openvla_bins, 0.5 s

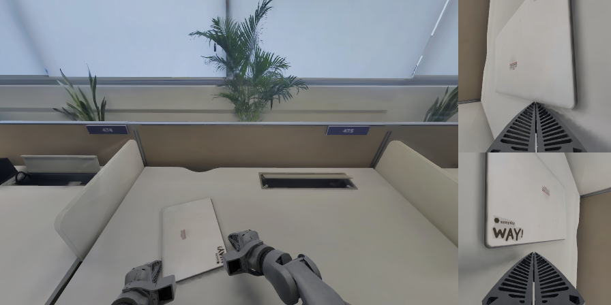R 9 317 687, -38 17 91, -19 -98 10, 0. L -243 382 628, -8 14 99, 19 97 -13, 0. Base. Camera 670, 0 -85 -53

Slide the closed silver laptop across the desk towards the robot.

131 123 126 129 128 128 0 127 127 126 129 127 128 0 128 128 128
